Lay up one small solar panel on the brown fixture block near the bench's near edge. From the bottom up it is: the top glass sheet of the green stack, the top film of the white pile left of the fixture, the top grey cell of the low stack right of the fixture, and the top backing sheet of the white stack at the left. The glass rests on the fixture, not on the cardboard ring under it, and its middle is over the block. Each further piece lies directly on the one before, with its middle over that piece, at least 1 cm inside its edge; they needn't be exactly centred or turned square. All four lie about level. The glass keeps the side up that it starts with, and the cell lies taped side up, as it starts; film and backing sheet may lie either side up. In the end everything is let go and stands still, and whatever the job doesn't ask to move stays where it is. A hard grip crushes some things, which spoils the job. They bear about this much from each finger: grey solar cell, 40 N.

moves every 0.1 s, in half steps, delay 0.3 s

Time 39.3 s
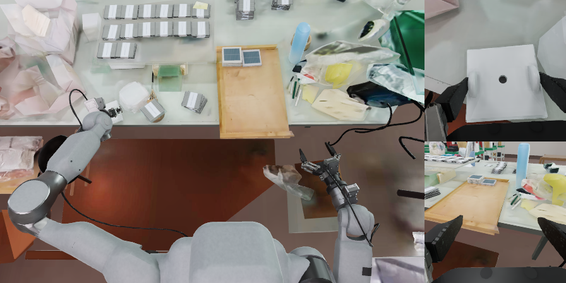C570 R593760345476529593597500525101e603767188 L382797396480582554593498537090e380698276

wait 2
L500492500
L500484500
L500474500
L500470500
L500480500
L500490500
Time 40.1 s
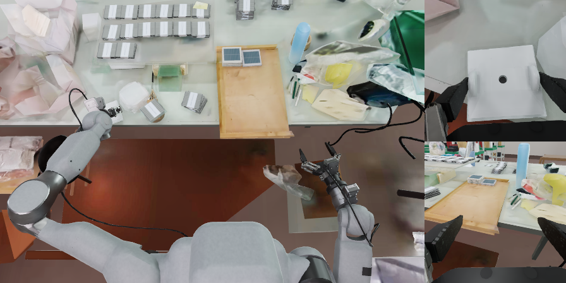C570 R593760345476529593597500525101e603767188 L382795396480582554593498537089e380697276

hold
hold
hold
hold
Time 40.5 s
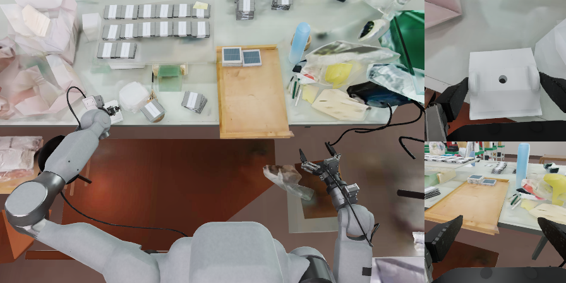C570 R593760345476529593597500525101e603767188 L382793396480582554593498537089e379697275

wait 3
L500486500
L500472500
L506450504
L512440503
L526442505502498500500
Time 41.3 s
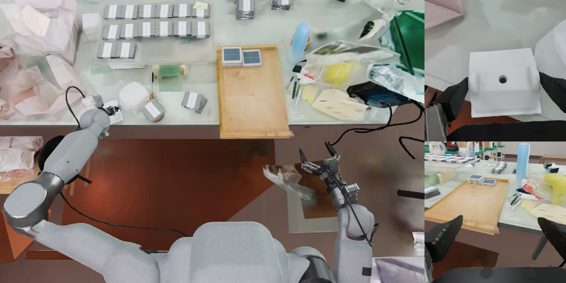C570 R593760345476529593597500525101e603767188 L382790396480582554593498537089e379696274

L534452502502494500500
L554470504500492500500
L568480505500492500500
L594492506500490500500
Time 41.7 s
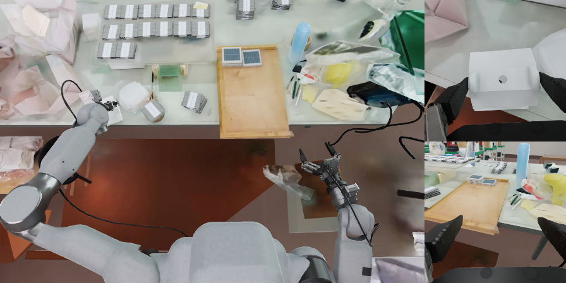C570 R593760345476529593597500525101e603767188 L385780395478582553591498540089e379693274

L610498503502484500500
L632504502500482502500e546514578
L638506498498480502500e556524588
L626510500498484498500
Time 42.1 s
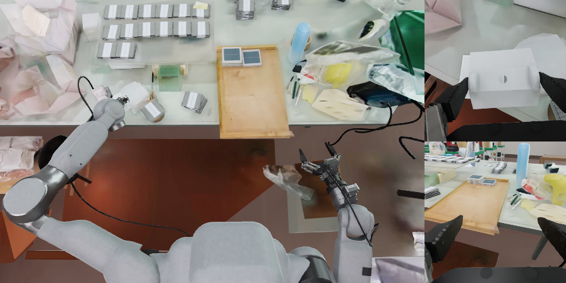C570 R593760345476529593597500525101e603767188 L401777396473581551586497551089e384692282

L604508501500488498500
L572516501500492500500
L560526503500496500500
L538542500e525530529
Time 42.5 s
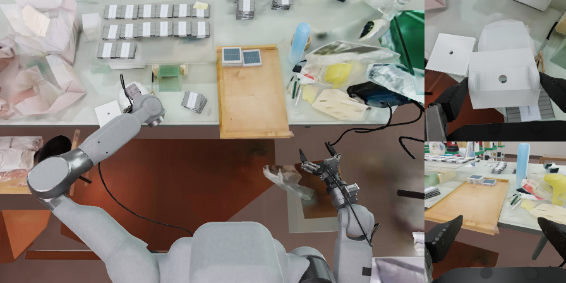C570 R593760345476529593597500525101e603767188 L424777396466581547579498562089e394694296

L526554499e517536521
L512550497
L508536502
L502522504
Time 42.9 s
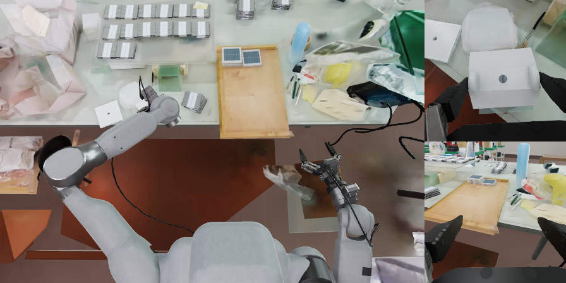C570 R593760345476529593597500525101e603767188 L433784396465581546577497563089e399697302

L500520502
L500514500
L500508500
L502504502500500500511
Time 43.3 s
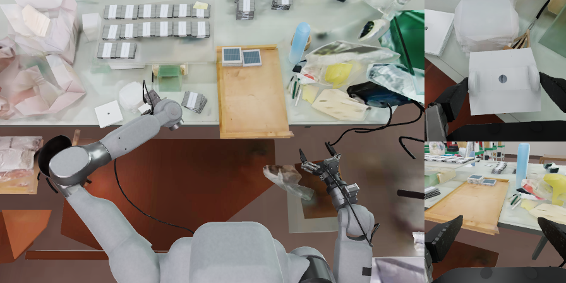C570 R593760345476529593597500525101e603767188 L434788396465582546577497563089e400700303

L502504502500500500511
L502504502500500500509
hold
hold
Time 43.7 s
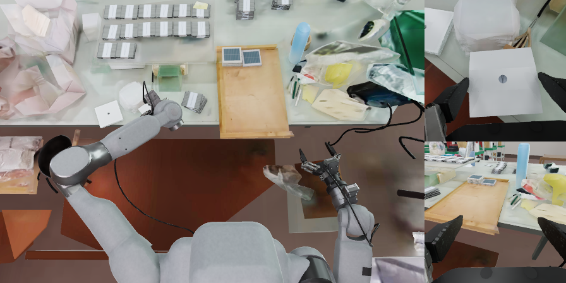C570 R593760345476529593597500525101e603767188 L434789396465582546577498564097e400700303

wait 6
L500490500
L500480498
L508458492502500502500
L513442485504500504500
L525440475510500508500
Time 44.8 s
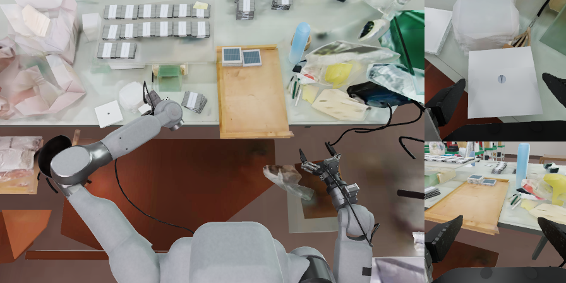C570 R593760345476529593597500525101e603767188 L434788396465582546577498563100e401699303

L532444465517500511500
L538458456515502511500
L542464456511504512500e522450509
L529472469506504508500e524446507
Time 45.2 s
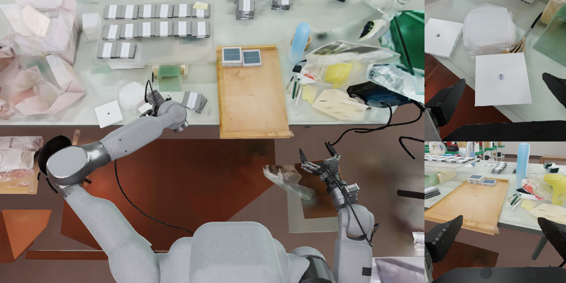C570 R593760345476529593597500525101e603767188 L437778391459576551576497565100e401694303

L517478481504504506500
L504490490
L504496496e506486502
L500496498e506488500
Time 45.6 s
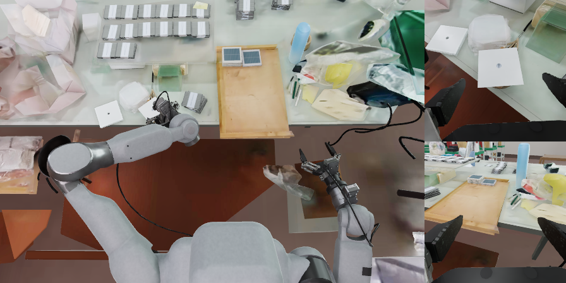C570 R593760345476529593597500525101e603767188 L443772385456571556577498563100e404688304

L502494500
hold
hold
hold
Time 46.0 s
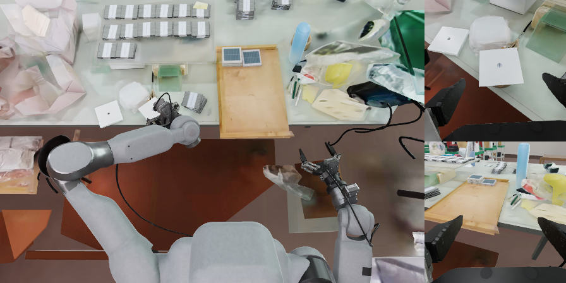C570 R593760345476529593597500525101e603767188 L443772385456570556578498563100e405686304

hold
hold
hold
hold
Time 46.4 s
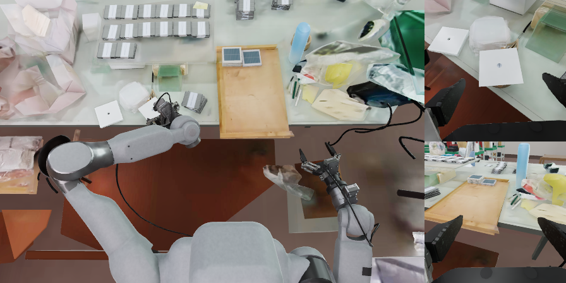C570 R593760345476529593597500525101e603767188 L444772385456570556578498563100e405686304

hold
hold
hold
hold
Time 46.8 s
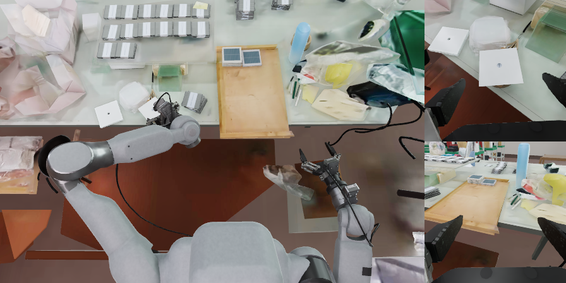C570 R593760345476529593597500525101e603767188 L444772385456570556578498563100e405686304

hold
hold
hold
hold
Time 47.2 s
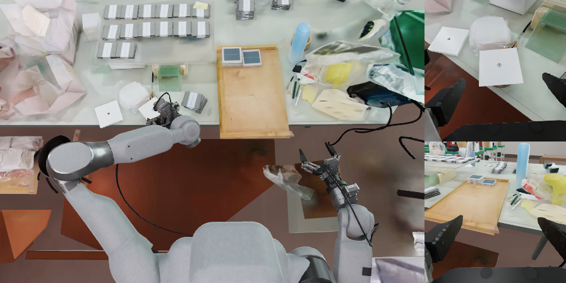C570 R593760345476529593597500525101e603767188 L444772385456570556578498563100e405686304

done
